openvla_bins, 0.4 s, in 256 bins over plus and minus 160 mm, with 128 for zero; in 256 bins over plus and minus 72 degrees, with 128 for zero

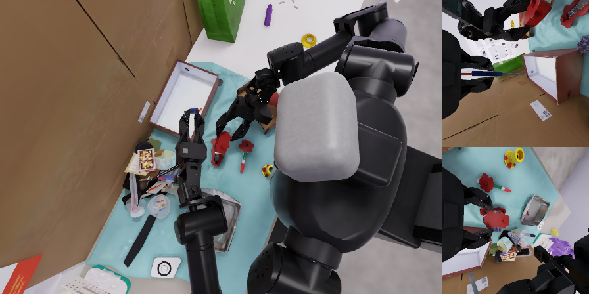R 14 -37 947, -50 67 55, -86 -28 -44, 55. L -89 -106 803, -2 -91 41, -93 -13 -34, 16. Camera 1059, 0 -18 -98

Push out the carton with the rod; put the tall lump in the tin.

111 81 105 166 83 107 39 128 128 128 128 128 128 0
